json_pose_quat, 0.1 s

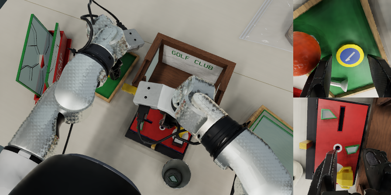R 290 16 63, -6 25 -97, 98 19 -1, 34. L 352 200 20, 0 0 -100, -49 -87 0, 46. Camera 99 -34 681, 32 17 -93, 46 -89 0
{"right": {"position": [0.290, 0.016, 0.063], "rotation": [0.103, -0.633, -0.763, -0.081], "gripper": 0.034}, "left": {"position": [0.352, 0.200, 0.020], "rotation": [0.000, -0.967, 0.255, -0.002], "gripper": 0.046}}

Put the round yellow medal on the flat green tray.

{"right": {"position": [0.294, 0.016, 0.046], "rotation": [0.105, -0.633, -0.763, -0.083], "gripper": 0.035}, "left": {"rotation": [-0.001, -0.967, 0.255, -0.002], "gripper": 0.048}}
